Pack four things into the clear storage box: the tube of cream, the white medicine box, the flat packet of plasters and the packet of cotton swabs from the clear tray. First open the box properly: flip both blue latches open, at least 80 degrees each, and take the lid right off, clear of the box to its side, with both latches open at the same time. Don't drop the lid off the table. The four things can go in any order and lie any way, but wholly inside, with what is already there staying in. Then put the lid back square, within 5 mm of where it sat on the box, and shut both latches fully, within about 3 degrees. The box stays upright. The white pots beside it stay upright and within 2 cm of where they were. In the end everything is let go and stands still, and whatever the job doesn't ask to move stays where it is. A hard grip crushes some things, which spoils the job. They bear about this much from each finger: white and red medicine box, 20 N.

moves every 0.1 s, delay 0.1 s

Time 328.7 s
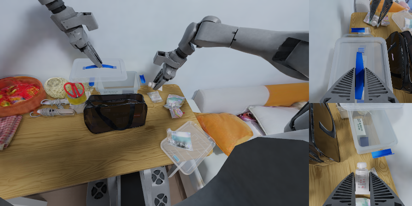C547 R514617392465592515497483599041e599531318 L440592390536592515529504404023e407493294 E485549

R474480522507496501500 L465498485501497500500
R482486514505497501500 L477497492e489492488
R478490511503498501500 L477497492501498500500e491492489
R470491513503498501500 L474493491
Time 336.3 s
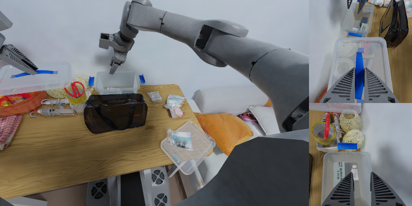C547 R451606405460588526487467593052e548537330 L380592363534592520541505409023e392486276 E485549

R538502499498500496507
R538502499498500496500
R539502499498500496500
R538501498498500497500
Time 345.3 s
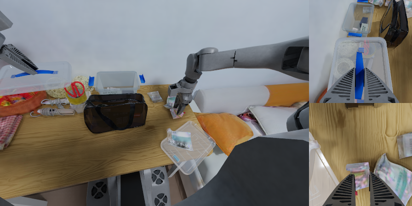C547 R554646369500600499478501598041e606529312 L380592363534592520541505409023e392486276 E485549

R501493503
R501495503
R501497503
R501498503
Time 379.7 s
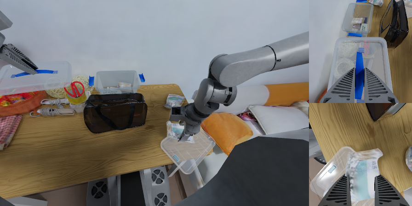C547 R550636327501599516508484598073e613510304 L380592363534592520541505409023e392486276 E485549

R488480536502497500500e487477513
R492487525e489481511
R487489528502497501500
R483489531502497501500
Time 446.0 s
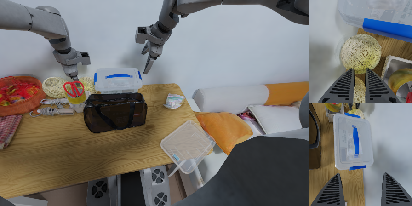C548 R496595409472590535482460590119e586506331 L401636396486597521553525419031e418512305 E485549

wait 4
L498501499
L496502497
L497502497
L500500500
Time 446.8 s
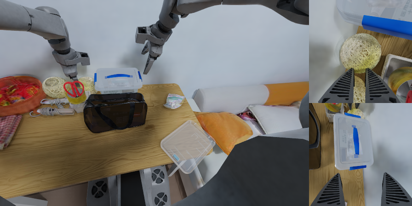C548 R496595409472590535482460590119e586506331 L400636395486597520552525418032e418512304 E485549

L500500500
hold
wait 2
L498501499
L497501498
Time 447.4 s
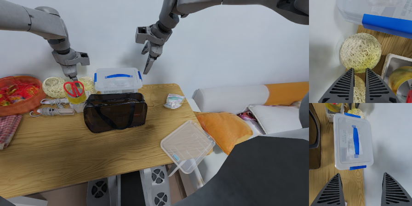C548 R496595409472590535482460590119e586506331 L400636396486597520552525418032e418512304 E485549

L496502497
L496501498
L496501498
L496500499
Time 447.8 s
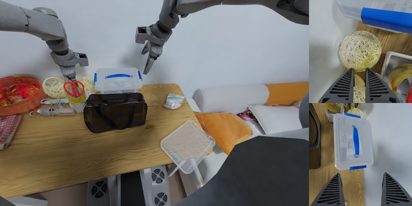C548 R496595409472590535482460590119e586506331 L398637394486597520552524418032e417512304 E485549

L495502500
L494504501
L493505500
L493504500
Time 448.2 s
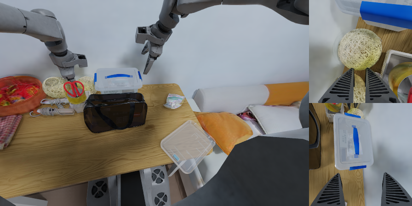C548 R496595409472590535482460590119e586506331 L397639394487597520552524418032e416513303 E485549

L495502500
L497501500
L498501502
L498502502
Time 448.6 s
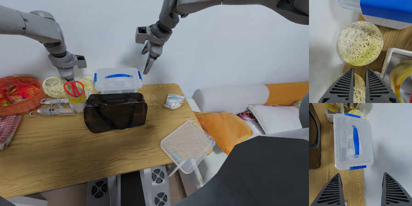C548 R496595409472590535482460590119e586506331 L396640393487597520553524418032e415514303 E485549

L500500500
L500500500
L498499501
L496498502
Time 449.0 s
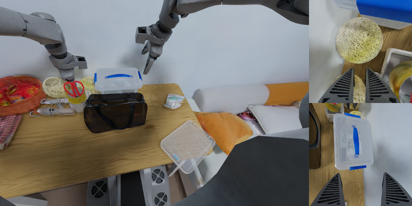C548 R496595409472590535482460590119e586506331 L397641393487597520552524418032e415514303 E485549

L497498501
L498498501
L498498501
L497498501
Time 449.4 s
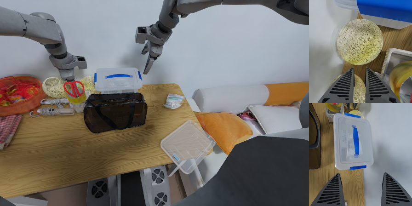C548 R496595409472590535482460590119e586506331 L397641393487597520552524418032e415514303 E485549

L497498501
L498499501
hold
hold
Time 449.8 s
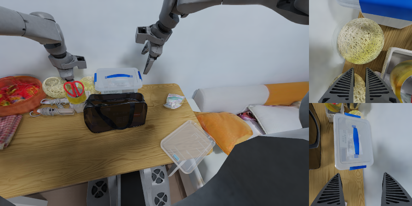C548 R496595409472590535482460590119e586506331 L396640393486597520552524418032e415513303 E485549

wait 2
L502489501
L504479502
L510478504500500499500
L514482505
L518489505
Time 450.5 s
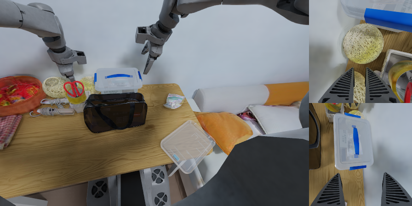C548 R496595409472590535482460590119e586506331 L398633395486597521553525419032e416510303 E485549

L518494505
L515497503
L509498502
L508499501
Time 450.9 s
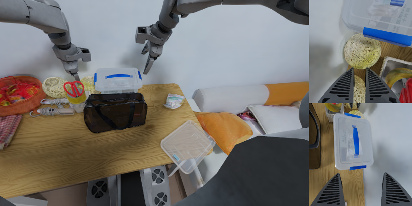C548 R496595409472590535482460590119e586506331 L403631397486597521553525419032e418508304 E485549

L508499502
L508499502
L508499501
L508500500
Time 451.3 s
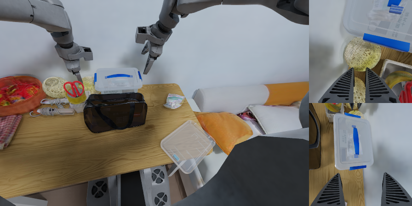C548 R496595409472590535482460590119e586506331 L405630398486597521553525419032e420508305 E485549

L508500500
L507500500
L505501500
L503501499
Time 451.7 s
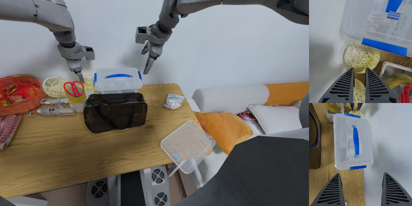C548 R496595409472590535482460590119e586506331 L407629398486597521553525419032e421508305 E485549

L503502498
L503502498
L502502498
L502502498
L502502498
L502501499
hold
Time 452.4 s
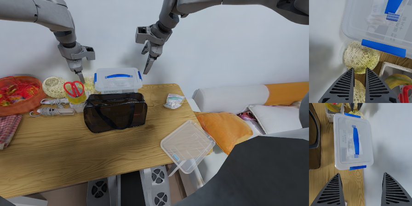C548 R496595409472590535482460590119e586506331 L408629398487597521553524419032e421508305 E485549

hold
L500502500
L499503501
L499504501
L501504502
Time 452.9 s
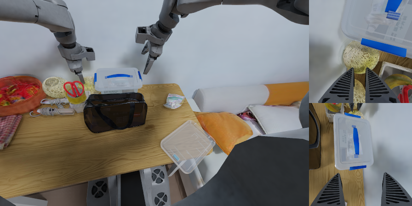C548 R496595409472590535482460590119e586506331 L407631398487597520553524419032e422509306 E485549

L501503502
L501503503
L500503503
L500503502
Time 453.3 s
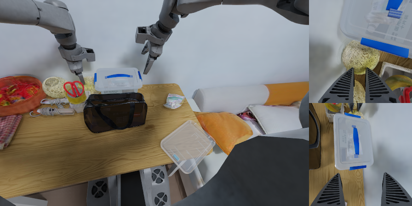C548 R496595409472590535482460590119e586506331 L407632398487597520553524419032e422510306 E485549

L500503502
L500503503
L500503503
L500503503
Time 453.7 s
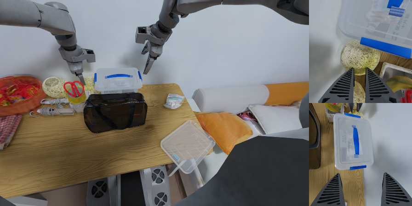C548 R496595409472590535482460590119e586506331 L407633398487597520553524419032e423511306 E485549

L500502503
L500502503
L500501503
L500501503
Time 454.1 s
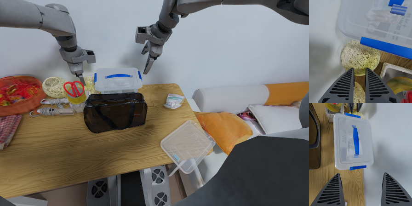C548 R496595409472590535482460590119e586506331 L407634398487597520553524419032e423512307 E485549

L501500502
hold
hold
L500499502
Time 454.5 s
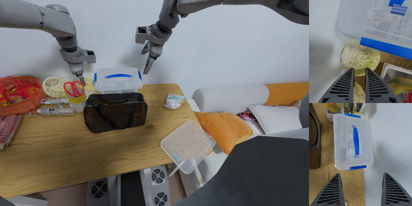C548 R496595409472590535482460590119e586506331 L407634399487597520553524419032e423512307 E485549

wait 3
L498501500
L496501498
L495501498
L494501498
L494501498
L495501498
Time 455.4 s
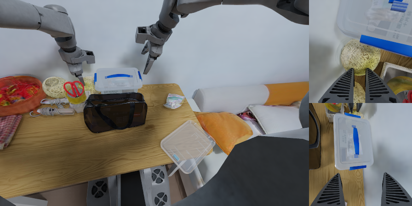C548 R496595409472590535482460590119e586506331 L406635398487597520553524418032e422512306 E485549

L494501498
L493501498
L494501498
L495501498
